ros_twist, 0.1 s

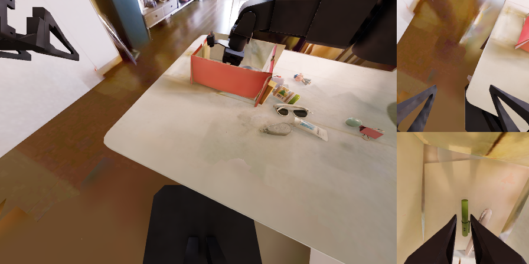R 683 -93 29, 1 16 -99, 98 -21 -2, 26. L 477 333 195, 51 0 -86, 1 -100 0, 99. Base. Camera 217 26 328, 50 -1 -87, 0 -100 1

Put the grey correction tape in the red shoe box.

right_twist: {linear: {x: 0.006, y: -0.001, z: 0.258}, angular: {x: 0.23, y: -0.09, z: 0.13}}
right_gripper: {position: 0.026}
left_twist: {linear: {x: 0.000, y: 0.000, z: 0.000}, angular: {x: 0.00, y: 0.00, z: 0.00}}
left_gripper: {position: 0.099}
cmd_vel: {linear: {x: 0.000, y: 0.000}, angular: {z: 0.00}}
